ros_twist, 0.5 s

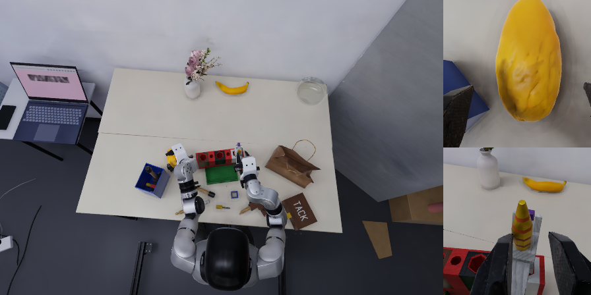R 382 -37 230, 92 29 -27, 30 -95 0, 26. L 383 247 67, 32 48 -82, 55 -79 -26, 82. Camera 66 27 1124, 35 2 -93, 8 -100 1

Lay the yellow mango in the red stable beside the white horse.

right_twist: {linear: {x: -0.139, y: -0.120, z: 0.008}, angular: {x: 0.07, y: -0.09, z: 0.46}}
right_gripper: {position: 0.026}
left_twist: {linear: {x: 0.023, y: 0.033, z: -0.048}, angular: {x: 0.02, y: -0.02, z: 0.03}}
left_gripper: {position: 0.083}
